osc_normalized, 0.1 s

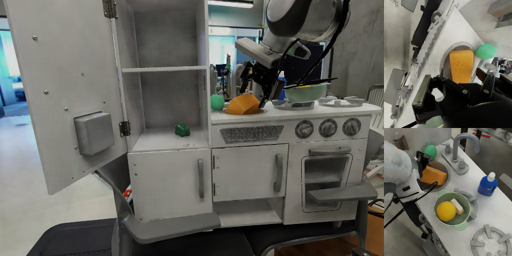R 811 7 128, 45 15 -88, 85 24 48, 88. Camera 211 407 215, 92 -30 -24, -32 -95 -5

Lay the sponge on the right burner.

[0.008, 0.002, -0.015, 0.001, 0.001, -0.005, -0.99]
